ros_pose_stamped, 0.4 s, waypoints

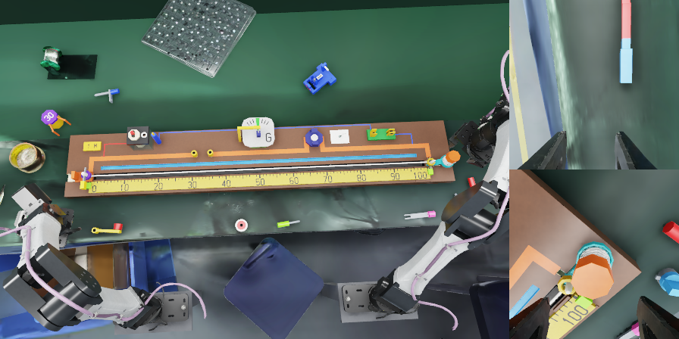R 374 -561 120, 1 -1 -100, -75 -66 0, 56. L 219 575 42, -4 40 -92, 99 -13 -10, 29. Camera 81 24 1084, 27 -1 -96, -5 -100 0
right_pose: {position: {x: 0.3736, y: -0.5614, z: 0.1200}, orientation: {x: 0.912, y: -0.411, z: 0.007, w: 0.005}}
right_gripper: {position: 0.0563}
left_pose: {position: {x: 0.2185, y: 0.5753, z: 0.0420}, orientation: {x: -0.743, y: -0.638, z: -0.116, w: 0.169}}
left_gripper: {position: 0.0294}

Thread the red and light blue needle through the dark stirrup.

right_pose: {position: {x: 0.3737, y: -0.5617, z: 0.1199}, orientation: {x: 0.912, y: -0.411, z: 0.007, w: 0.005}}
right_gripper: {position: 0.0569}
left_pose: {position: {x: 0.2422, y: 0.5990, z: 0.0531}, orientation: {x: -0.722, y: -0.643, z: -0.190, w: 0.173}}
left_gripper: {position: 0.0280}
